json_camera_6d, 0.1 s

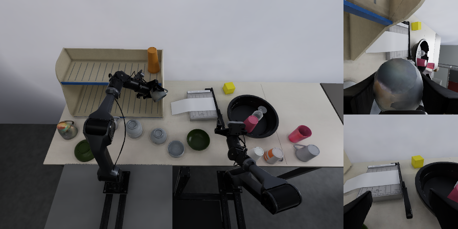R 303 42 951, -1 -65 76, 100 4 4, 94. L -77 -118 938, 72 16 67, 67 -39 -63, 61. Camera 1017, 2 -52 -86
{"right": {"position": [0.303, 0.042, 0.951], "rotation": [0.055, -0.763, -0.644, 0.998, 0.038, 0.040], "gripper": 0.094}, "left": {"position": [-0.077, -0.118, 0.938], "rotation": [-0.163, -0.907, 0.388, 0.672, -0.390, -0.630], "gripper": 0.061}}

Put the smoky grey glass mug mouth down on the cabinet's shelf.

{"right": {"position": [0.345, 0.043, 0.960], "rotation": [0.121, -0.778, -0.617, 0.981, 0.187, -0.044], "gripper": 0.095}, "left": {"position": [-0.116, -0.138, 0.936], "rotation": [-0.134, -0.963, 0.232, 0.730, -0.255, -0.634], "gripper": 0.020}}
